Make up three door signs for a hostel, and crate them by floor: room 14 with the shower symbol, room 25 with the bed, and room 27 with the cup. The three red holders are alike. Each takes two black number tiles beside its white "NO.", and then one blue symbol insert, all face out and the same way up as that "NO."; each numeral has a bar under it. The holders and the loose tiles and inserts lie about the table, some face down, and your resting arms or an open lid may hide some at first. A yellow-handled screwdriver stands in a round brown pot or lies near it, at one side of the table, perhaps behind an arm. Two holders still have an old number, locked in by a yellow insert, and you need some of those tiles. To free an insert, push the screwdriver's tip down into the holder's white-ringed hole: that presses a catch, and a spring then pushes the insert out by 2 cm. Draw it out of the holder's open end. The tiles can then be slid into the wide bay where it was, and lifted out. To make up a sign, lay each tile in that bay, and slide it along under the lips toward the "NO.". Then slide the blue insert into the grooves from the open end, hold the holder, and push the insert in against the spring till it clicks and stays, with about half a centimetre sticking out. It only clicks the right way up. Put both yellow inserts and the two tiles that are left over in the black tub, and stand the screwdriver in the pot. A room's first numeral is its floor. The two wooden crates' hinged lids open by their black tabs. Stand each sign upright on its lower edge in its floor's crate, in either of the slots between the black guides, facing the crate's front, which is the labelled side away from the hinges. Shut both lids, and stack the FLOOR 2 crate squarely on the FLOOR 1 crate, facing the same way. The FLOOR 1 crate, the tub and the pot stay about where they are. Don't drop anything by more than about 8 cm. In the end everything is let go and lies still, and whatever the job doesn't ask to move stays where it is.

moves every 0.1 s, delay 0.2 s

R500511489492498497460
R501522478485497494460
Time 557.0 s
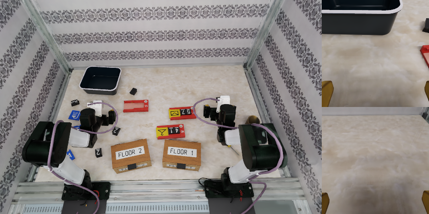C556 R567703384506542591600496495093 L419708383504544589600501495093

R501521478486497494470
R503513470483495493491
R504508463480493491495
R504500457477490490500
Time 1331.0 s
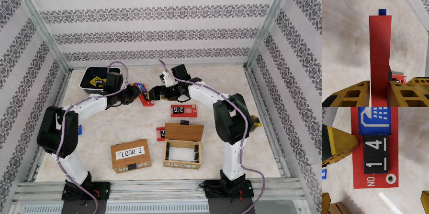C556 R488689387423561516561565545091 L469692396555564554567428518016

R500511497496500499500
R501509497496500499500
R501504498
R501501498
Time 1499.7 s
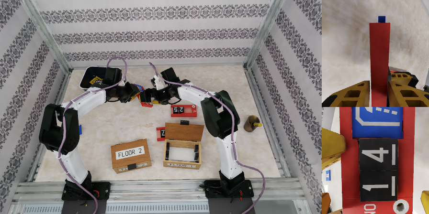C556 R476697387421561508559571538091 L466691396553571546568432526016

R529490492496499497500 L500493501
R533482491497500498500 L498491499
R531474489 L496489497
R522472487 L496489496
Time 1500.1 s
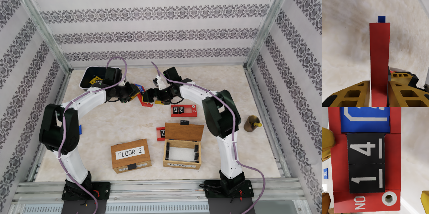C556 R481698387423563506560571537091 L466691396553571546568432526016

R516475489499499500500 L499489497502500498490
R514482491498500499500 L502489498503501498490
R513486494498501499500 L504489498504501498490
R507486495 L505491499504501498490
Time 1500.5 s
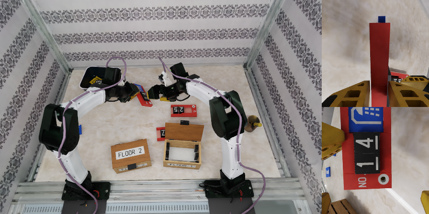C556 R487692388423563508561570538091 L466691396553571547568432526016

R501486496 L506493499503501498490
R496487495 L505496499
R495489495 L505498499
R493490496 L506500499
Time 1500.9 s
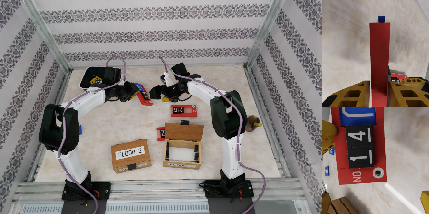C556 R489693388423564507562570536091 L466690397554569548568431525016

R492491496 L506502499
R493491496 L505502498
R495491498 L505503497
R497491499 L505503497
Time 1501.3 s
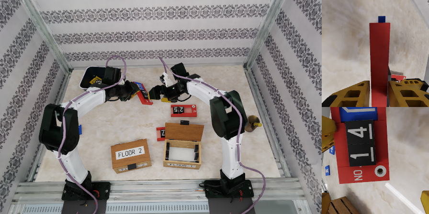C556 R488693387423564506561570536091 L466690398554568549567430523016

R498491499 L505504497
R498491499 L505504496
R498491499 L504504497
R499492499 L502504497
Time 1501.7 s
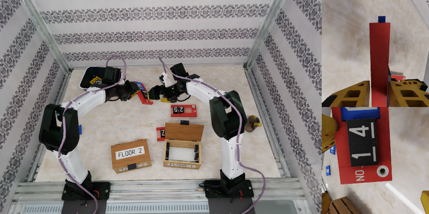C556 R487693387423564506561571535091 L467689398554568550567430523016

R500493500 L500505497
R501495500 L499505497
L499505497
R501502500 L500502499
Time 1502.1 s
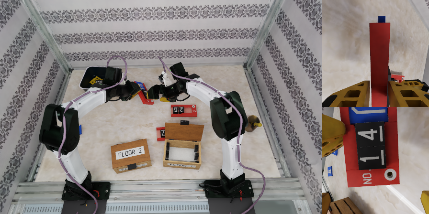C556 R487690387423563508561571536091 L467690398555568549567429523016

R501504499
R501504499
R501504499
R501504499
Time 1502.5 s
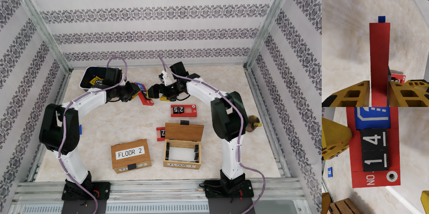C556 R487690387423563509561570536091 L467690397554568549567430524016

R501504499
R501504499
R501504499
R501503499
R494506502501499501500
R486509505503498503500
R482513505503498503500
R480517504501498502500
R483523503
R486527503
R491524504497500499500
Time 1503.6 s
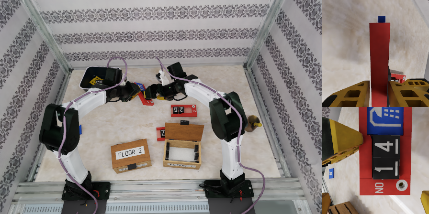C556 R482689387421560510558570541091 L467690397554568549567430524016

R492522504
R492522504497500499500
R491523503497500499500
R490524502496500499500
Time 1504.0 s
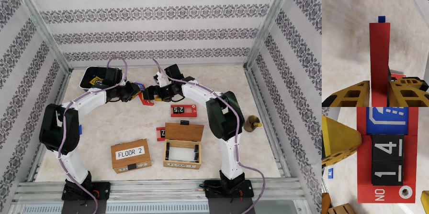C556 R480692387420560509558570542091 L467690397554568549567430524016

R491522503497500499500
R494519504497500499500
R496517505
R497516504
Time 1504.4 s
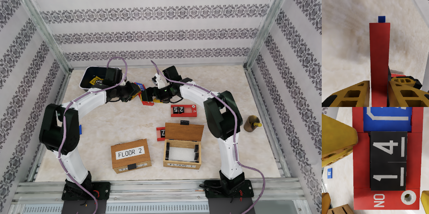C556 R478694387421560508558571541091 L467691397554568549567430524016

R497516504
R497516504
R497514504
R497506503 L501498500
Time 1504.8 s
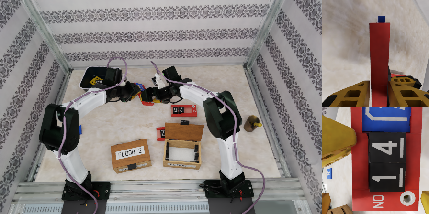C556 R478696387421561507558571540091 L467691397554569549567430524016

R497495503
R498490503
R499492502
R500495501
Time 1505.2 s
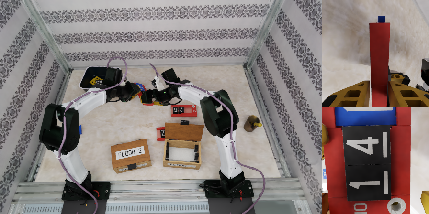C556 R477700387422562506559571538091 L467691397554569549567430524016

R500495500
R500496500
R500496500
R500496500
R500496500
R500496500
R500496500
R500496500
R500496500
R500497500
R500497500
R500497500
R500497500501500500469
R500497500501500500469
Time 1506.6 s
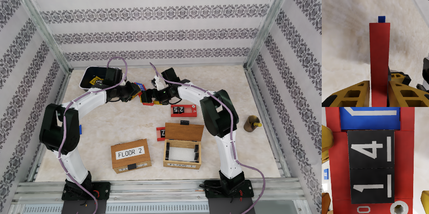C556 R477699388421562506559571539091 L467691397554568549567430524016

R500497500501500500483
R501498501501501499490
R501498500501501499490
R501498501501501499490
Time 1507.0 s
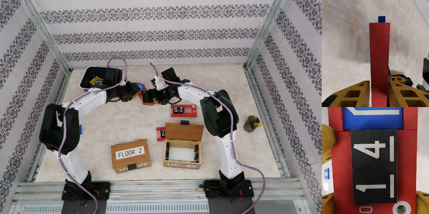C556 R477699387421561506558571539070 L467690397555568549567429523016

hold
L499501499
L498502499499499501522
L499502499499499501522
L498502499499499501517
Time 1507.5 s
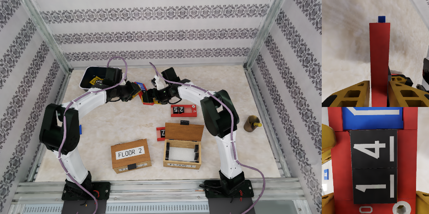C556 R477699388422562507559571539070 L468690398555567549567429523018

R499498497 L498502499
R499498497 L498502499
R499498497 L498502499
R499498497 L492499493498500502500
